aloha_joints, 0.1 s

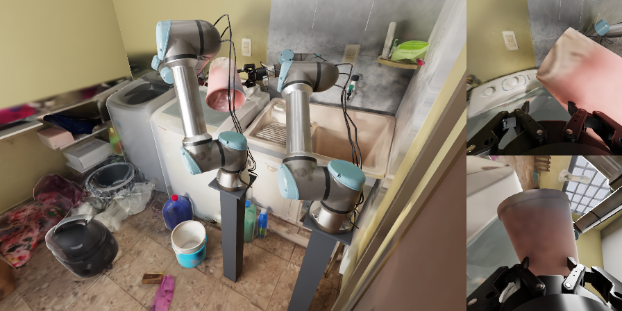R joints 116 -37 39 -51 -13 -63, 518 480 1091, -56 81 -16, -39 -8 92, 88. L joints 145 -68 96 -129 -151 -97, 443 667 1056, 77 -43 -48, -52 -85 -7, 87. Camera -656 -177 1442, 71 42 -56, 51 -86 0
[2.532, -1.180, 1.673, -2.246, -2.638, -1.697, 1.00, 2.026, -0.651, 0.681, -0.895, -0.222, -1.099, 1.00]

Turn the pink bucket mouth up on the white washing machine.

[2.527, -1.165, 1.682, -2.270, -2.642, -1.702, 1.00, 2.027, -0.642, 0.698, -0.915, -0.221, -0.952, 1.00]
